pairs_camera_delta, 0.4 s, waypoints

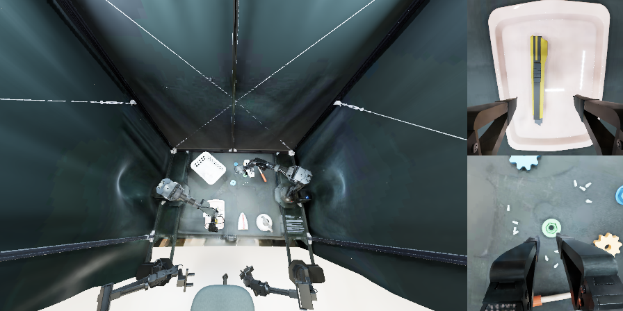R 102 153 1215, -29 49 82, -25 -87 43, 17. L -143 462 1110, -3 44 90, -100 -5 -2, 63. Camera 1259, 2 -45 -89

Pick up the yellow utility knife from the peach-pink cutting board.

R: position x=+10 y=+59 z=+16 rotation rx=-0.9 ry=-1.8 rz=+1.7 grip=-1 | L: position x=+3 y=-1 z=-7 rotation rx=-0.6 ry=+1.1 rz=-0.4
